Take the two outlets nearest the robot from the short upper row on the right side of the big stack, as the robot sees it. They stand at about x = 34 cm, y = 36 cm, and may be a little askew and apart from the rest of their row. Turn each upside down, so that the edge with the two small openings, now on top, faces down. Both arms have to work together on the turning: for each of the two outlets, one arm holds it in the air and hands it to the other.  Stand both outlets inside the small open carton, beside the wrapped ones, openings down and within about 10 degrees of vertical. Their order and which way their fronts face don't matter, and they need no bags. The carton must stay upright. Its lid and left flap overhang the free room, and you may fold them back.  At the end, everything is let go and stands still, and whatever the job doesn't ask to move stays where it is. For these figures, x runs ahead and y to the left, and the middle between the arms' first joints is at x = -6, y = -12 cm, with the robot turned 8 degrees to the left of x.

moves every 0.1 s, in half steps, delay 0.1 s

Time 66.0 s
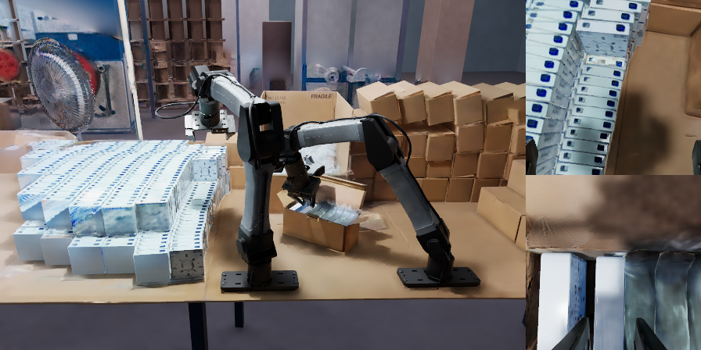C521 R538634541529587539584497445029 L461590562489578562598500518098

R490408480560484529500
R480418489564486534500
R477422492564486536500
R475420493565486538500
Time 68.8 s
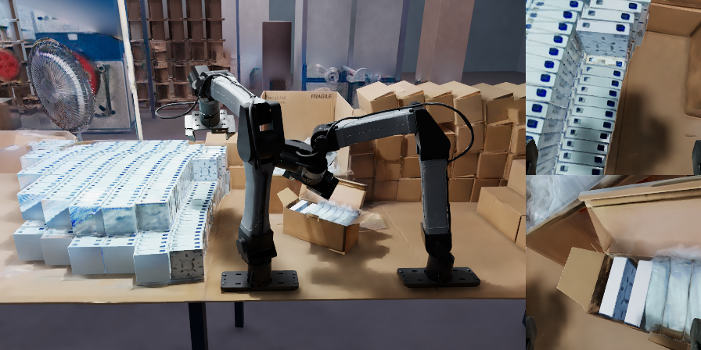C521 R535616533501561579587539469097 L461590562489578562598500518098

hold
hold
hold
hold
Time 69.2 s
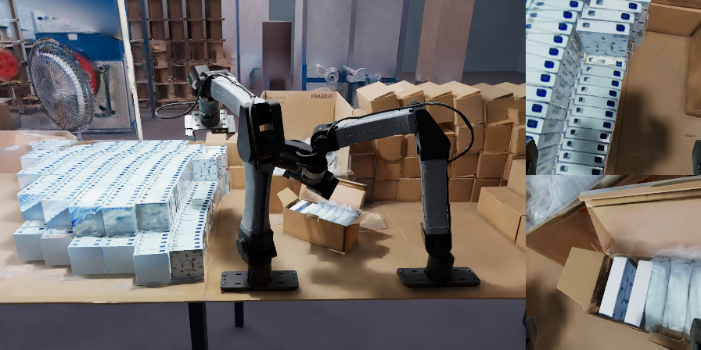C521 R535616533501561579587539469097 L461590562489578562598500518098

done
